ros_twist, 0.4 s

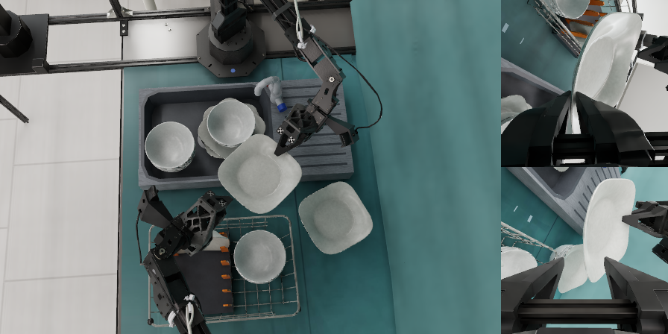R -32 -74 278, 56 56 -61, 42 45 79, 42. L 103 55 244, -56 -55 -62, -43 -44 79, 3. Camera 14 -285 1275, 2 29 -96, 100 -6 0

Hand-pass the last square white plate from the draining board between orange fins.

right_twist: {linear: {x: 0.000, y: 0.001, z: -0.001}, angular: {x: 0.00, y: 0.00, z: 0.00}}
right_gripper: {position: 0.042}
left_twist: {linear: {x: 0.001, y: 0.000, z: -0.002}, angular: {x: 0.00, y: 0.00, z: 0.00}}
left_gripper: {position: 0.000}
